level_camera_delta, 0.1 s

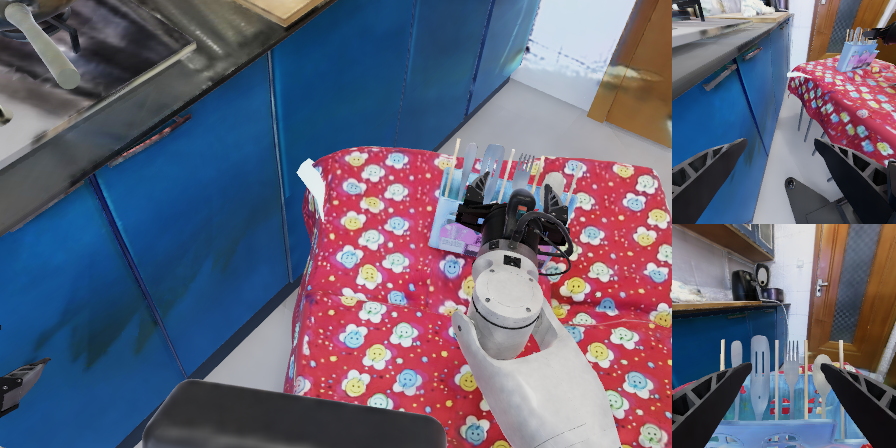R 256 685 590, 27 14 95, 96 0 -27, 82. L -391 697 340, 43 58 69, 85 1 -53, 82. Camera 849, 0 79 61, 100 0 0

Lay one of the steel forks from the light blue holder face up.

R507507501500504499500
